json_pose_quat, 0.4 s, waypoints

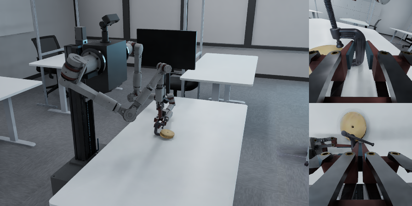R 386 -36 146, 1 -1 -100, 1 -100 1, 0. L 355 -8 63, -2 -99 -12, -98 0 20, 21. Camera 954 -1671 865, -33 88 -34, 94 35 0
{"right": {"position": [0.386, -0.036, 0.146], "rotation": [0.003, 1.000, 0.003, 0.004], "gripper": 0.000}, "left": {"position": [0.355, -0.008, 0.063], "rotation": [0.517, 0.575, -0.480, 0.414], "gripper": 0.021}}

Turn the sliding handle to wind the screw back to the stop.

{"right": {"position": [0.407, -0.043, 0.142], "rotation": [0.004, 1.000, 0.001, 0.005]}, "left": {"rotation": [0.517, 0.576, -0.479, 0.414], "gripper": 0.000}}
